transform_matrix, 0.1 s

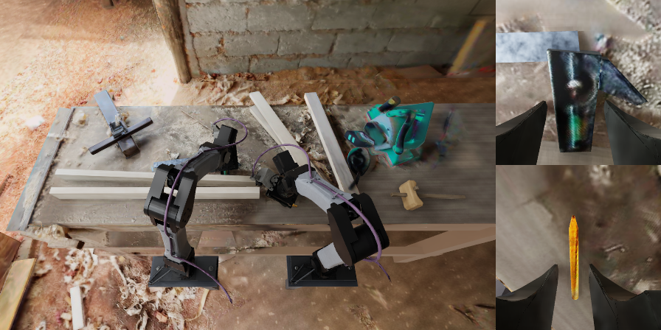R 235 -119 16, 11 23 -97, 90 -43 0, 30. L 376 111 17, 45 5 -89, 11 -99 0, 57. Camera -98 6 953, 46 1 -89, 0 -100 -1
right matrix: 0.418 0.902 0.111 0.235 0.872 -0.433 0.230 -0.119 0.255 0.001 -0.967 0.016; gripper: 0.030
left matrix: 0.887 0.109 0.448 0.376 0.099 -0.994 0.047 0.111 0.451 0.003 -0.893 0.017; gripper: 0.057

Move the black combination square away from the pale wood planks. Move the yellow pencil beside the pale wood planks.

right matrix: 0.427 0.901 0.076 0.235 0.873 -0.433 0.223 -0.117 0.234 -0.029 -0.972 0.006; gripper: 0.027
left matrix: 0.901 0.118 0.418 0.379 0.099 -0.993 0.067 0.112 0.423 -0.019 -0.906 0.004; gripper: 0.052
